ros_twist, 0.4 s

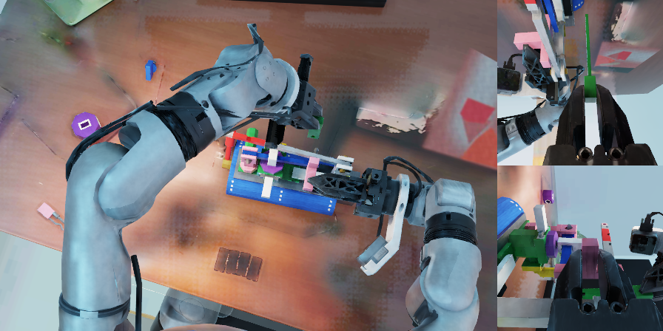R 284 -41 132, -6 100 -2, 0 2 100, 14. L 346 -17 204, 8 -52 -85, 100 7 4, 10. Camera 97 3 961, 22 6 -97, 26 -96 0

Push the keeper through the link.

right_twist: {linear: {x: 0.000, y: 0.000, z: 0.000}, angular: {x: 0.00, y: 0.00, z: 0.00}}
right_gripper: {position: 0.000}
left_twist: {linear: {x: -0.010, y: -0.009, z: -0.015}, angular: {x: 0.01, y: 0.06, z: -0.04}}
left_gripper: {position: 0.000}
